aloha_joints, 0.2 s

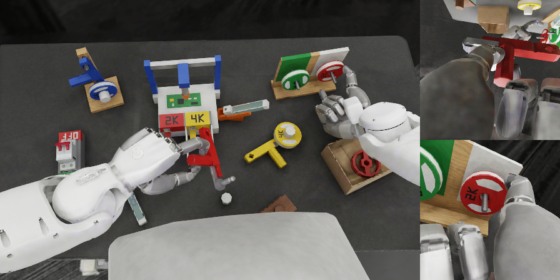R joints 87 -48 -41 71 92 -7 -3, 605 -277 92, 95 32 0, 11 -33 94, 83, tips -52 -46 202, -50 -144 200, -16 -72 106, 1 -77 95, 21 -84 84. L joints 66 -62 -13 114 -106 -34 -2, 372 43 197, 22 -69 -69, 79 -28 54, 17, tips -42 82 195, -41 109 195, -17 71 106, 1 78 96, 18 81 87. Camera 158 26 840, 37 0 -93, -1 -100 0
[1.144, -1.082, -0.234, 1.987, -1.852, -0.586, -0.041, 0.18, -0.042, 0.082, 0.195, -0.041, 0.109, 0.195, -0.017, 0.071, 0.106, 0.001, 0.078, 0.096, 0.018, 0.081, 0.087, 1.515, -0.837, -0.717, 1.239, 1.609, -0.127, -0.047, 0.87, -0.052, -0.046, 0.202, -0.050, -0.144, 0.200, -0.016, -0.072, 0.106, 0.001, -0.077, 0.095, 0.021, -0.084, 0.084]

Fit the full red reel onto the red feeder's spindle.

[1.144, -1.082, -0.234, 1.987, -1.852, -0.586, -0.041, 0.00, -0.042, 0.081, 0.195, -0.041, 0.109, 0.195, -0.017, 0.071, 0.106, 0.001, 0.078, 0.096, 0.018, 0.081, 0.087, 1.494, -0.788, -0.707, 1.155, 1.620, -0.128, -0.086, 0.90, -0.051, -0.047, 0.202, -0.050, -0.143, 0.200, -0.016, -0.072, 0.106, 0.001, -0.077, 0.095, 0.021, -0.084, 0.084]
